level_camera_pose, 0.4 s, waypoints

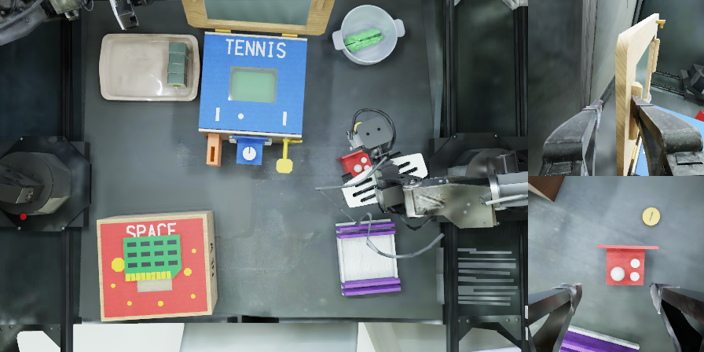R 215 780 27, -7 97 21, 93 -1 38, 64. L -130 602 343, 94 8 32, 33 -18 -92, 27. Camera 886, 2 100 3, 100 -2 0
R554695257493597521593499538064 L467651336594508532533482408027

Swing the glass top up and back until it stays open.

R556699261494599515593500536064 L461650329594511533535481408035
